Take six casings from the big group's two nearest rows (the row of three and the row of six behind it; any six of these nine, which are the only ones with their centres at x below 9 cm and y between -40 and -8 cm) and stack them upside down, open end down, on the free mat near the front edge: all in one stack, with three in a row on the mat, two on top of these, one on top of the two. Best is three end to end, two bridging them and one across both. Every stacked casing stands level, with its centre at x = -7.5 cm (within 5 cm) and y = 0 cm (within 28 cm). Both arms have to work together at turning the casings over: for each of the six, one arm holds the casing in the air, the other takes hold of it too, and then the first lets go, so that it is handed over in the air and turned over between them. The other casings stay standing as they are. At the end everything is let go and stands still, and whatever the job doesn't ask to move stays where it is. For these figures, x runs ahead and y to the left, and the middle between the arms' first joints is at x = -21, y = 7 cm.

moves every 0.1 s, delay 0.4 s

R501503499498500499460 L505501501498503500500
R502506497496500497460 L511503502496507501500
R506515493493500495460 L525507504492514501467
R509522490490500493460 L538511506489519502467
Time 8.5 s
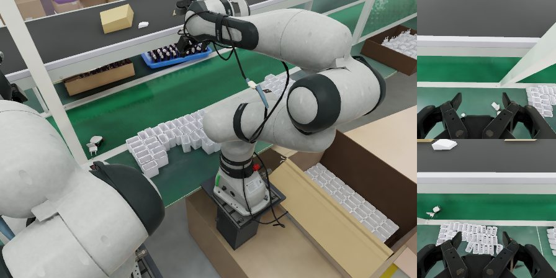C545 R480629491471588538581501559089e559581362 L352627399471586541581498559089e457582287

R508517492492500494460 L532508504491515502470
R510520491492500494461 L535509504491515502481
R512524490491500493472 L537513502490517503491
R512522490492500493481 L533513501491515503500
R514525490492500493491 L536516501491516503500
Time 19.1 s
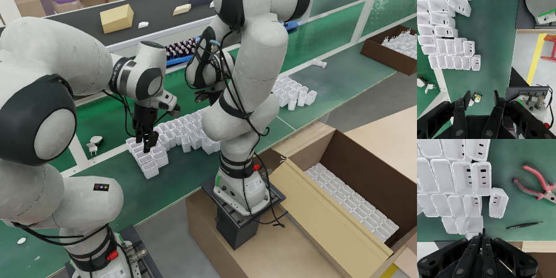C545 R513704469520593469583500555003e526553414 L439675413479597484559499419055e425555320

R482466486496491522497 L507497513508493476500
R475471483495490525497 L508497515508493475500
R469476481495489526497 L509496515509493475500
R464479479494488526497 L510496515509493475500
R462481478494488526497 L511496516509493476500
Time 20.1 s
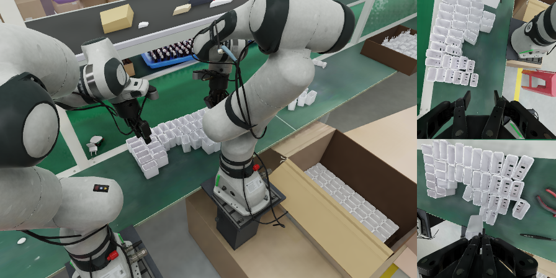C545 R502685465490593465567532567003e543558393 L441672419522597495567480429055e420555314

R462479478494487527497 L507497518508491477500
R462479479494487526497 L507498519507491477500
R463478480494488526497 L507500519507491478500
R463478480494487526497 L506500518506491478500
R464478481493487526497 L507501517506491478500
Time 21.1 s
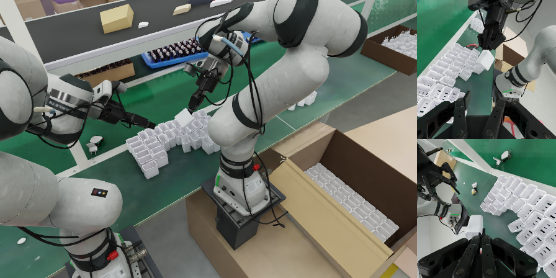C545 R474674453448566446510567573003e556562402 L447665431576561523560450437055e409555319

R485489491495492514497 L504504508502495488500
R487489492496493512497 L503504507501496490500
R489490492496493511497 L502505506501496491500
R490491492496494510497 L502506506501497492500
R492492493496495508497 L501506505500497494500
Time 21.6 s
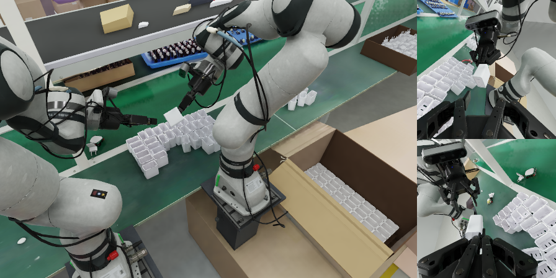C545 R464669448441550437485570570003e557561412 L449663434586539534551441438055e407554326

R493492493496494511497 L501507505501496491500
R492491493495492514497 L502506505502495488500
R493491494495492515497 L501507504502495487500
R495494496496493510497 L500510504501496492500
R498496497497495506497 L499511504499497496500
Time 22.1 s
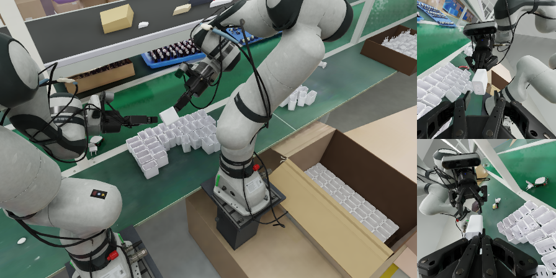C545 R460667447439542433473569567003e554561419 L450662435588527538546437438055e407553331

R499496497498496503497 L499510504
R500495496498497503497 L499508504
R500494496497498502497 L499507504
R500493496497498502497 L499507504
R499495497498499502497 L500507503
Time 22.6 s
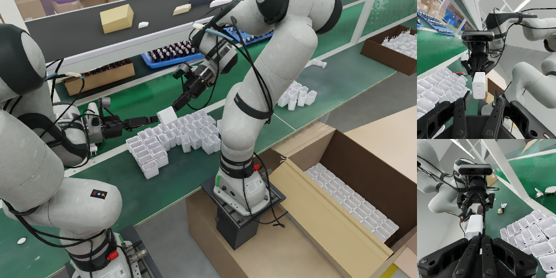C545 R458667446439533428461567564003e550560425 L451661435589516542541434437055e407553337

R499497498 L500505502
R499499498 L500503502
L500501502
L499499502
hold
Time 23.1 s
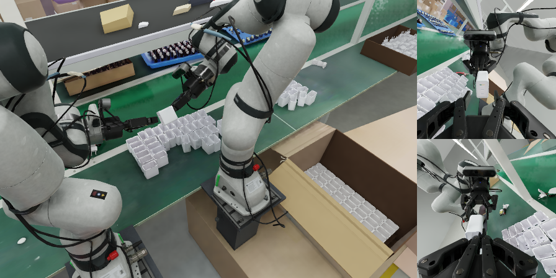C545 R458665445439531427459567562003e549559426 L451663435589515543541433439055e407553339

hold
hold
hold
hold
L506499502
